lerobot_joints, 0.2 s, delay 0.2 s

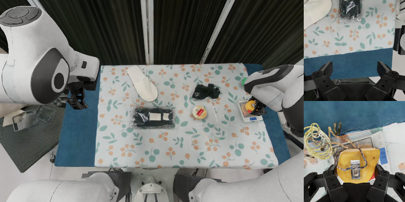R joints -15 24 -14 -134 14 155 10, 438 -510 38, -1 1 -100, -99 10 1, 64. L joints 1 -41 0 -152 0 112 46, 332 257 327, 0 0 -100, -100 1 0, 85. Camera 93 13 857, 39 2 -92, 5 -100 0
{"right_j1.pos": -14.9, "right_j2.pos": 23.7, "right_j3.pos": -14.1, "right_j4.pos": -133.9, "right_j5.pos": 14.2, "right_j6.pos": 155.3, "right_j7.pos": 10.1, "right_grip.pos": 75, "left_j1.pos": 0.8, "left_j2.pos": -40.7, "left_j3.pos": 0.0, "left_j4.pos": -152.4, "left_j5.pos": 0.4, "left_j6.pos": 111.8, "left_j7.pos": 46.0, "left_grip.pos": 100}

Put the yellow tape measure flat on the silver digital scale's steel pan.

{"right_j1.pos": -15.1, "right_j2.pos": 23.7, "right_j3.pos": -14.0, "right_j4.pos": -133.9, "right_j5.pos": 14.4, "right_j6.pos": 155.4, "right_j7.pos": 9.9, "right_grip.pos": 35, "left_j1.pos": 0.8, "left_j2.pos": -40.7, "left_j3.pos": 0.0, "left_j4.pos": -152.4, "left_j5.pos": 0.4, "left_j6.pos": 111.8, "left_j7.pos": 46.0, "left_grip.pos": 100}
